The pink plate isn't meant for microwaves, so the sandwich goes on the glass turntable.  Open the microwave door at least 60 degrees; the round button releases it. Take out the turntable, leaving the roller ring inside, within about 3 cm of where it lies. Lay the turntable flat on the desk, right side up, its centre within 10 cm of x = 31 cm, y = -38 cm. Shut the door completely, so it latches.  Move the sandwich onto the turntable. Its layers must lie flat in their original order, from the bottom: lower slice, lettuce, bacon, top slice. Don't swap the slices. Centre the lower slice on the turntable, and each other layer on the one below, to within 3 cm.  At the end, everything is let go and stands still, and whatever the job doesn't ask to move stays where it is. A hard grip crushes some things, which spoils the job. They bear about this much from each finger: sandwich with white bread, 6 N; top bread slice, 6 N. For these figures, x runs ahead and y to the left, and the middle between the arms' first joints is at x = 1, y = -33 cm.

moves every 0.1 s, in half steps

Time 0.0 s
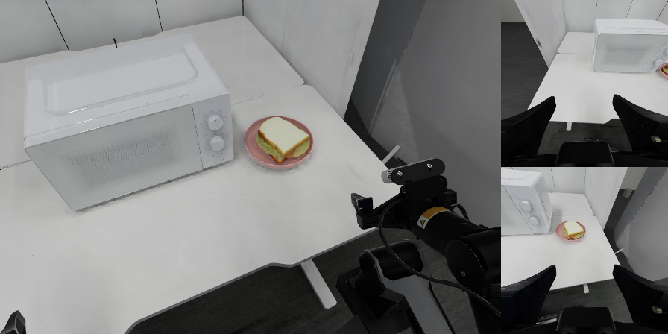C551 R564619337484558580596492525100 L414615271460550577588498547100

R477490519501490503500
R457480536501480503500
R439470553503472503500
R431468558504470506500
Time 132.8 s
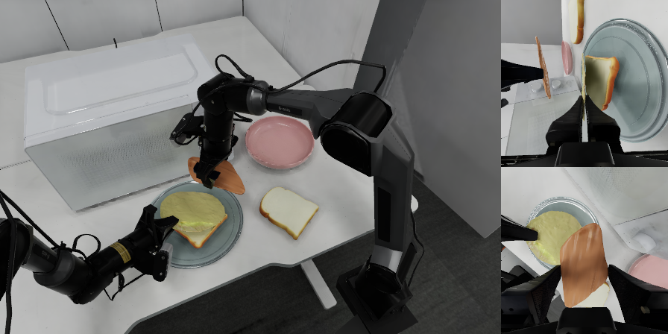C551 R480646369490599500533504594082 L459662342552540576479592466003

R497504497
R497504497
R497504497
R498504499
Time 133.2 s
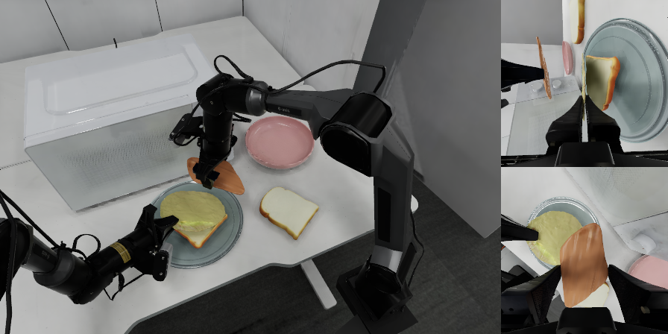C551 R480646369490599500532503595082 L459662342552539576479592467003

R498504499
hold
hold
hold
hold
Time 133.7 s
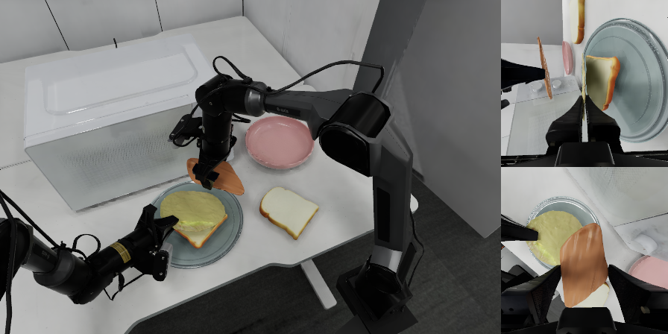C551 R480646369490600500532503595082 L459662342552539576479592467003

L501504503497500501540
L503506503495500502540
L502510505494500504540
L501512509491498505540
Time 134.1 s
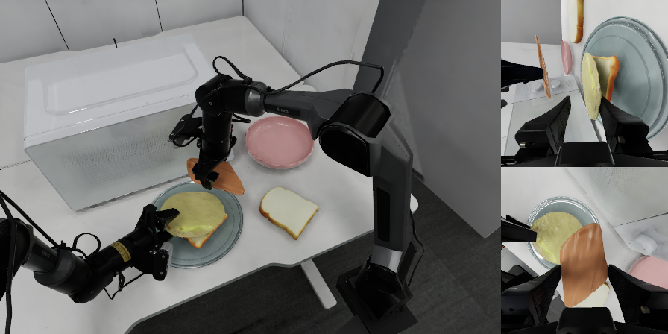C551 R480646369490600500532503595082 L459663342551541576478591466055

L503510508492500503540
L505510509492500503538
L506510507494500504521
L508510506493502506508
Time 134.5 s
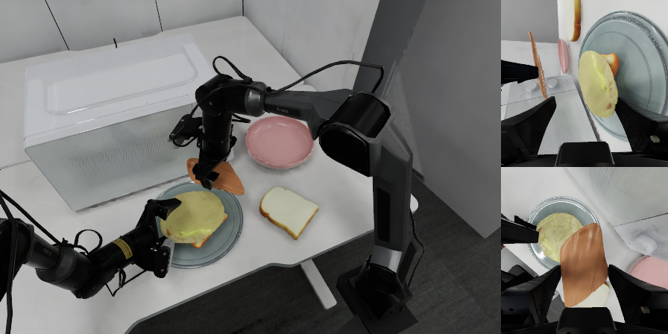C551 R480646369490600500532503595082 L459664343550544575477590463099

L507510505493502506500
L506510507492500503500
L501508498492500503500
L496508488491502505500
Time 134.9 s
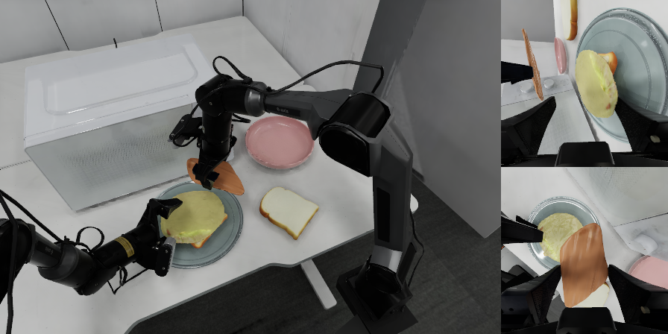C551 R480646369490600500532503595082 L459665344549547574476588460099

L490506477491502507500
L485504468491502507500
L481490462489502506500
L479478461489502506500
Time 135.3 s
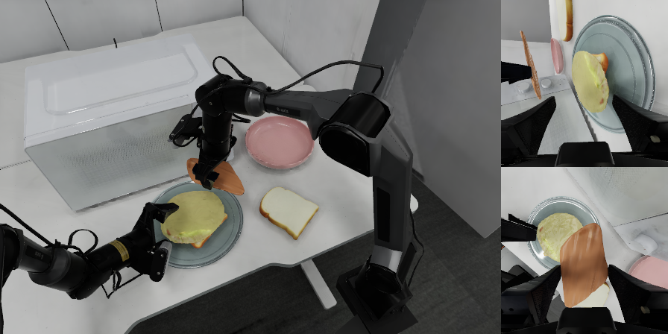C551 R480646369490600500532503595082 L456664340548551572473586457099

L480458459488502508500
L479448457488502508500
L472448447485500509500
L462452439483500510500
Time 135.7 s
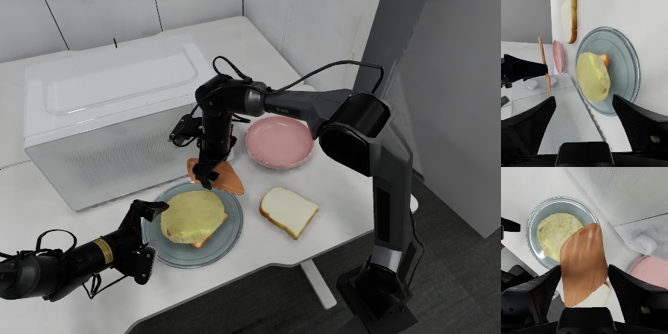C551 R480646369490600500532503595082 L454656335547554570471584454099

L463468442485500511500
L468484450487500510500
L475492462491500507500
L480494470493498506500
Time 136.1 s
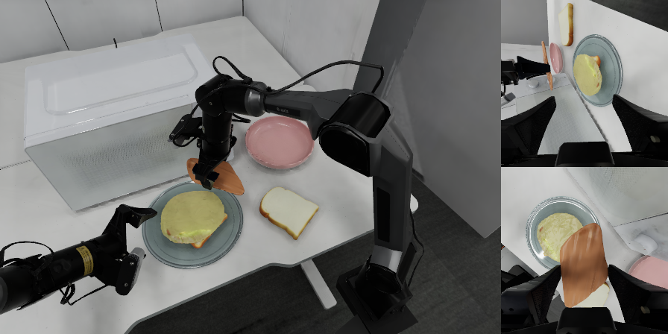C551 R480646369490600500532503595082 L449650327546560566468580450099

L482496475493498506500
L483498478495498507500
L482498480496498505500
L482498482496498505500
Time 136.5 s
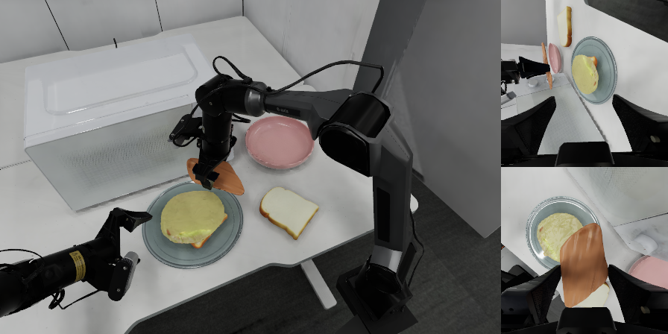C551 R480646369490600500532503595082 L448649324546561565467579448099

L483498482496498505500
L488498487
L493500491
L495500496
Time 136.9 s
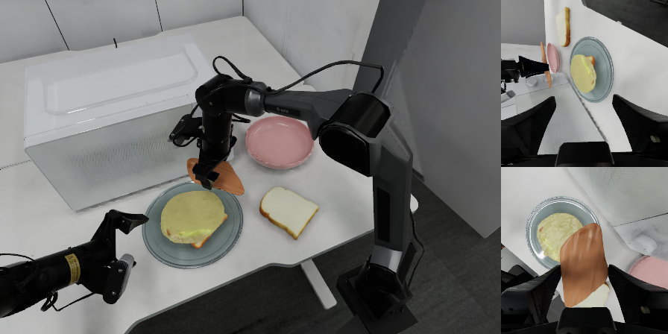C551 R480646369490600500532503595082 L446649323545562564467578447099

L495500496
L495500496
L495502496
L494502498
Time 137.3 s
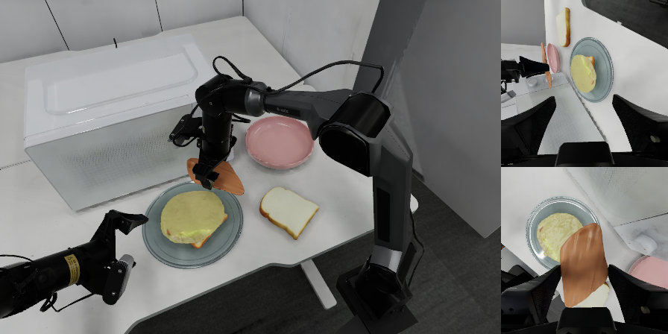C551 R480646369490600500532503595082 L446648322545563564467578447099

L496502498
L496502500
hold
hold
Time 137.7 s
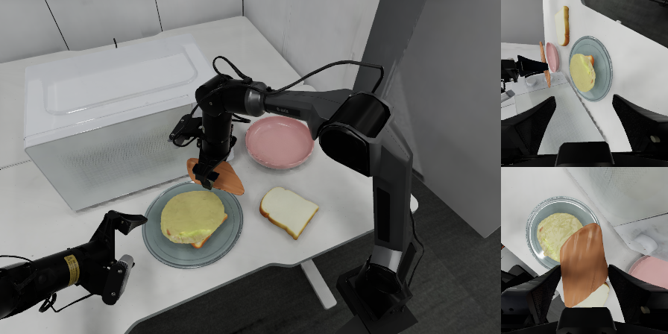C551 R480646369490600500532503595082 L446649322544563564466578447099

hold
R484520487
R468540472
R456556460
R451564456
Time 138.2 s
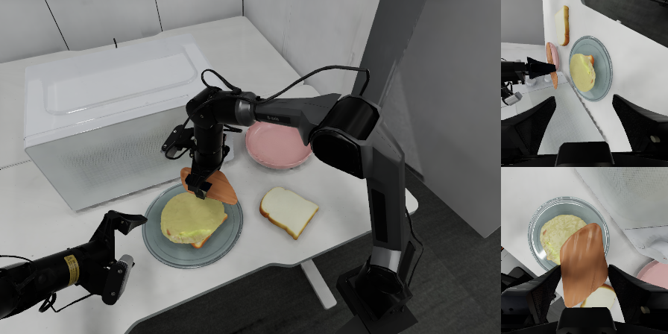C551 R475652364491600499531503595082 L445649322544563564466578447099

R452564459
R457560463
R469544474
R477540482
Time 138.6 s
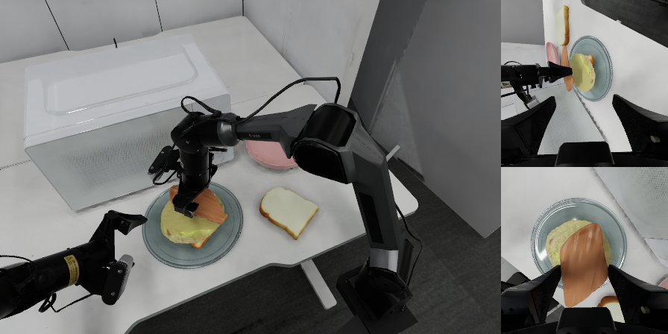C551 R468660358491600499531503595082 L445649322544563564466578447099

R482538486
R486534488
R491532490
R494530493
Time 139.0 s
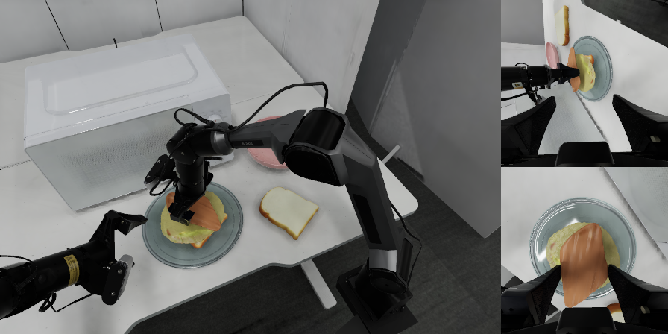C551 R466665356491600500532503595082 L445649322544563564466578447099

R497528497
R498522499
R500520500
R500520500
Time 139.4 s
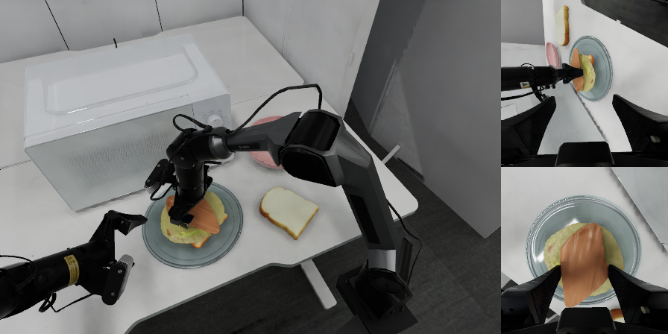C551 R465668356491600500532503595082 L445649322544563564466578447099

R503522499
R503524499
R503518499
R502512501
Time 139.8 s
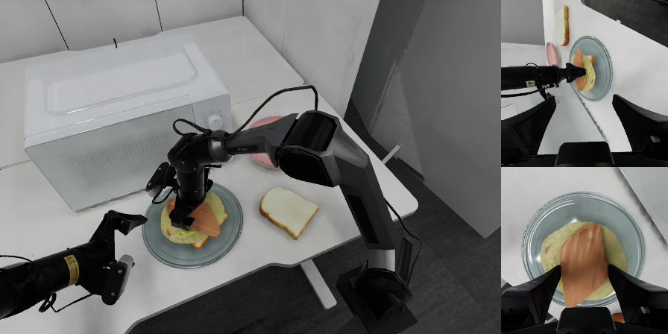C551 R465671356491600500532503595082 L445649322544563564466578447099

R502506501
R502504501
R502504501
R502504501
R502504501
hold
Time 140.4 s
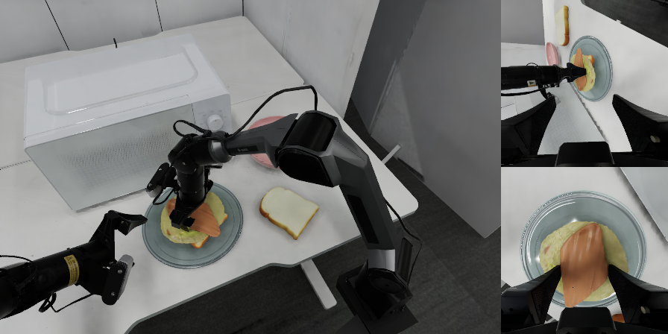C551 R465671356491600500532503595082 L445649322544563564466578447099

hold
hold
hold
R500500500500500500518
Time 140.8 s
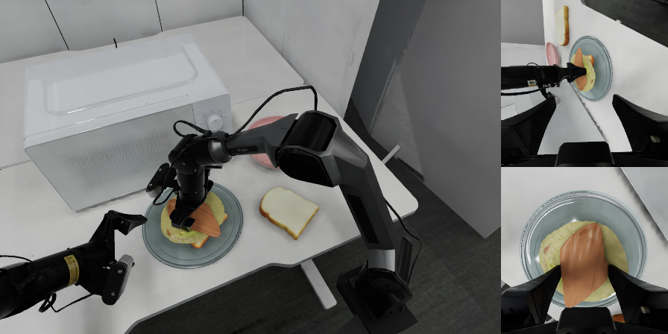C551 R465671356491600500532503595082 L445649322544563564466578447099

R500500500500500500518
R502502501500500500510
hold
R500482500
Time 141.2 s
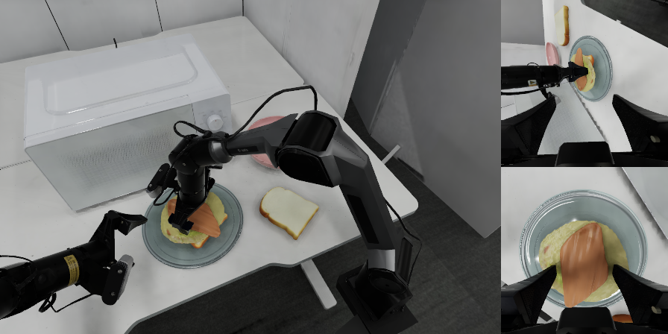C551 R465672355491600500532503595099 L445649322544563564466578447099

R500462500
R529460510503506503500
R555460518505510509500
R557472519505510509500
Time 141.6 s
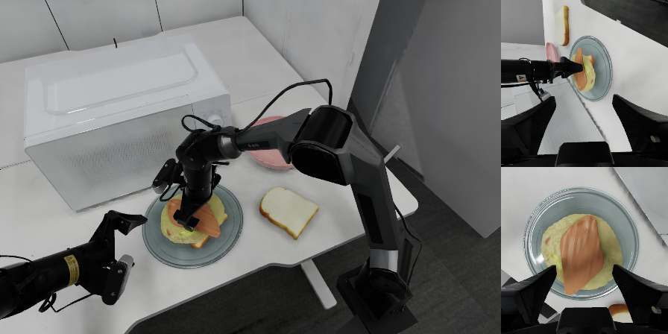C551 R469667355490599501533503594099 L445649322544563564466578447099

R565486527505512509500
R568492528506514511500
R577494529506514511500
R551492523505510509500
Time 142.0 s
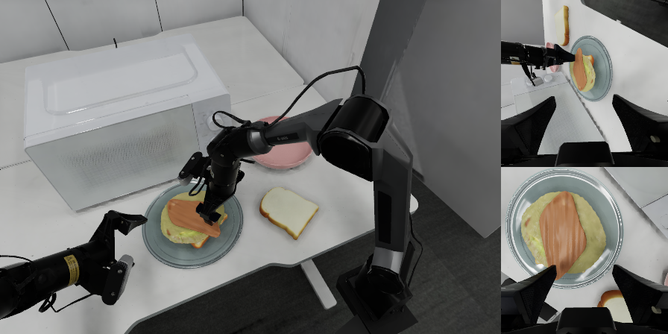C551 R483666360486599505541502591099 L445649322544563564466578447099

R551492523506508511500
R559492524506510511500
R575494529507512514500
R552494521504510510500
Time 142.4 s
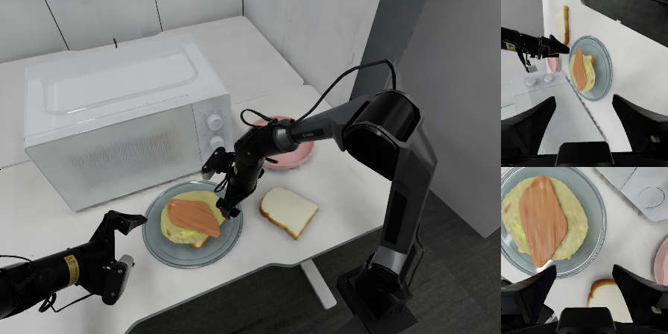C551 R493666363482598508545501589099 L445649322544563564466578447099

R550492520504510510500
R558492522506512511500
R572494525506514511500
R553494519504512510500
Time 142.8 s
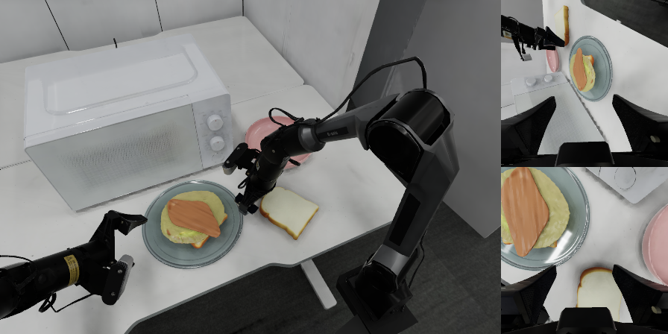C551 R505666366478597512551501586099 L445649322544563564466578447099

R544496518504510510500
R543498517505508509500
R544500518505508509500
R539500516505508509500
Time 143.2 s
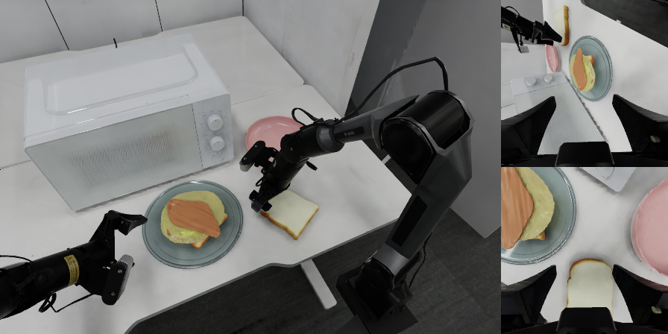C551 R512666369475596515555501583099 L445649322544563564466578447099

R527498513503506508500
R515504511502506505500
R508508507
R504512506
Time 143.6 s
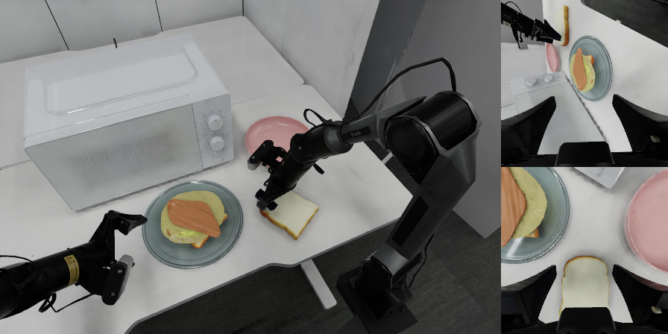C551 R515667370473595517557501582099 L445649322544563564466578447099

R505516504
R506518502
R506520502
R506516502501502503500
